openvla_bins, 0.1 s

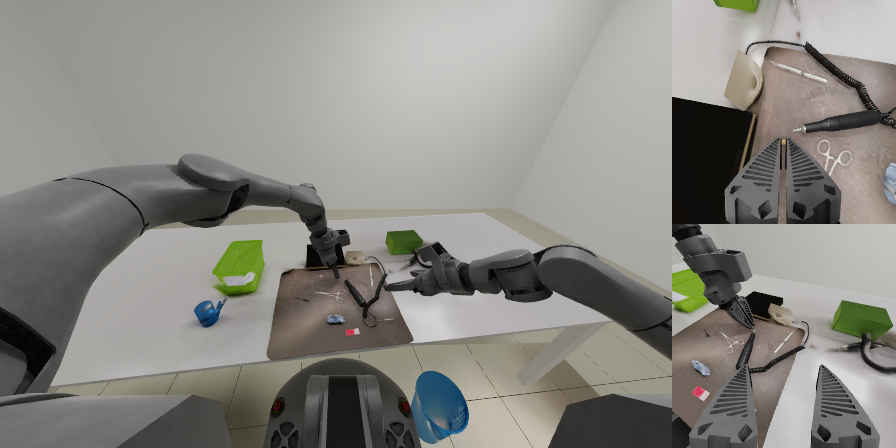R 223 196 653, -36 31 88, 86 -25 44, 118. L 3 218 798, 25 80 55, 29 48 -83, 7. Base. Camera 609, 0 -87 -50

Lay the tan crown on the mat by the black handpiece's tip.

128 128 128 128 128 128 251 128 128 128 127 128 128 43 128 128 128
